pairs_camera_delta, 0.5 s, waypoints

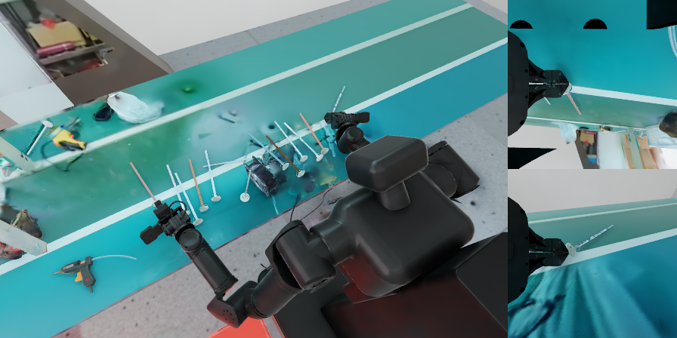R 389 -272 1381, -9 -28 95, 8 95 29, 0. L -405 156 1118, -47 -14 87, -43 -83 -37, 0. Camera 1057, 0 -52 -85

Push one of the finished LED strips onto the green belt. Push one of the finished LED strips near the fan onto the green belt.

R: position x=+10 y=-21 z=+13 rotation rx=+0.2 ry=-1.3 rz=-1.7 | L: position x=-20 y=-21 z=+13 rotation rx=+0.0 ry=+0.6 rz=+1.2
